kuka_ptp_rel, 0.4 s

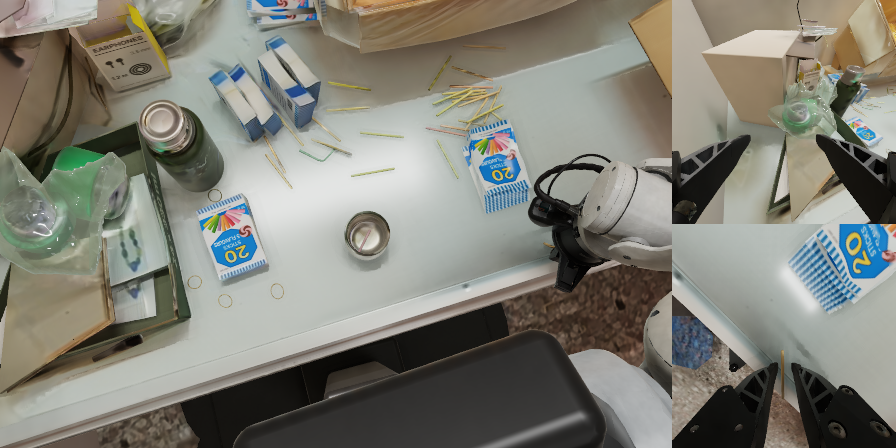R joints -56 -1 -7 -123 55 41 -10, 126 -327 14, 0 0 -100, 73 -68 0, 19. L joints 130 -75 -151 -121 -7 30 -72, 250 416 229, 75 -29 -59, -37 -93 0, 82. Camera 110 13 890, 17 -6 -98, -32 -95 0

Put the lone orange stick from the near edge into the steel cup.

R: PTP_REL {A1 -0.07, A2 -0.37, A3 -0.07, A4 0.43, A5 -0.03, A6 -0.17, A7 -0.03}
R: GRIP(19.7)
